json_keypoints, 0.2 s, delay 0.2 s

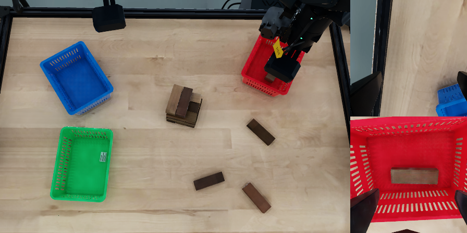R 214 -260 77, 0 0 -100, 84 -54 0, 79. L 313 145 112, 1 -2 -100, -98 -18 -1, 79. Camera -118 16 708, 29 -3 -96, -1 -100 3
{"right": {"points": [214.9, -259.4, 196.9, 172.7, -233.0, 77.1, 256.0, -286.4, 76.8]}, "left": {"points": [312.0, 146.6, 231.6, 264.6, 135.7, 111.2, 362.0, 153.7, 112.0]}}

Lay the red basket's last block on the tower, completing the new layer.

{"right": {"points": [215.0, -258.0, 169.7, 172.2, -231.7, 49.8, 256.2, -285.5, 49.5]}, "left": {"points": [311.9, 146.5, 231.3, 264.1, 135.7, 110.9, 362.3, 153.8, 111.7]}}
